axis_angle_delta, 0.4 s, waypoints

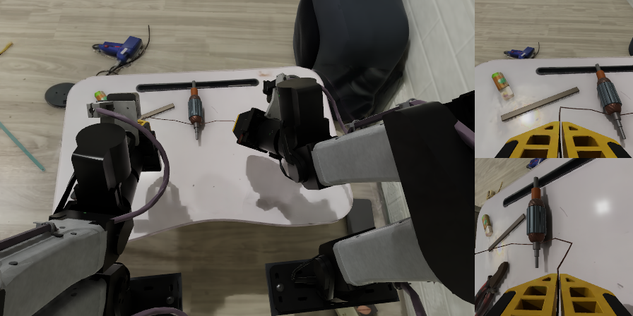R 300 -60 86, 63 45 -64, -4 -80 -60, 0. L 288 133 129, 90 -7 -43, -6 -100 3, 0. Camera -28 9 646, 42 -8 -91, -10 -99 4

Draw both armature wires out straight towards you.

right position: 0.4 -0.3 0.5; rotation: -0.08 -0.81 -0.59 1.4; gripper: 2.2
left position: 0.0 0.1 0.4; rotation: 0.12 -0.98 0.13 0.8; gripper: 2.2
